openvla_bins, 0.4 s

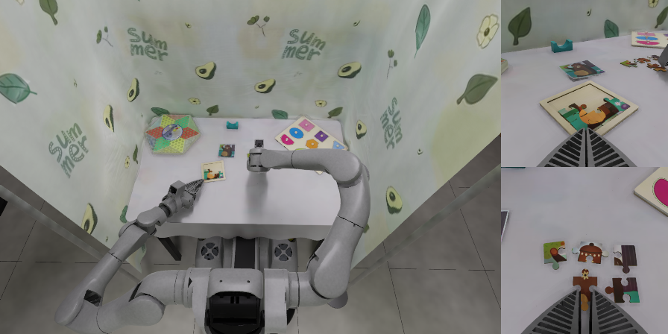R 40 -10 1379, 3 5 100, 100 2 -3, 10. L -224 69 1340, 48 -42 77, 85 43 -29, 0. Camera 1177, -1 -55 -84

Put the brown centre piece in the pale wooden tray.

128 125 133 127 127 128 70 128 128 128 128 128 128 0
